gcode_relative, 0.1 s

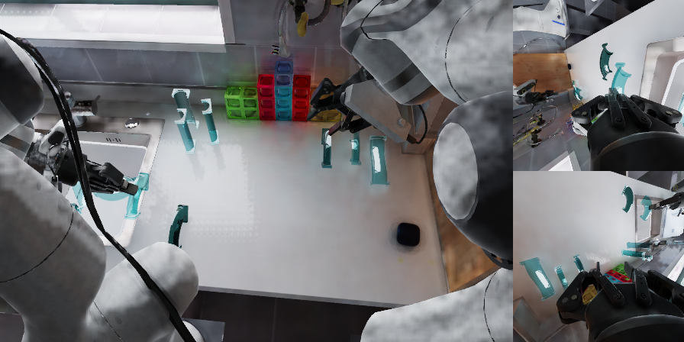R 471 -51 402, 0 58 -82, 18 80 57, 58. L 330 373 306, 0 -80 -60, 5 60 -80, 5. Camera -106 -12 1117, 53 11 -84, 10 -99 -6

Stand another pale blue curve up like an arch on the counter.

T1 G91 G1 X0.0 Y-0.4 Z0.1 A0.0 B0.0 C0.0 S58.1
T2 G91 G1 X-0.4 Y-2.2 Z-0.3 A-0.8 B0.2 C0.0 S0.2
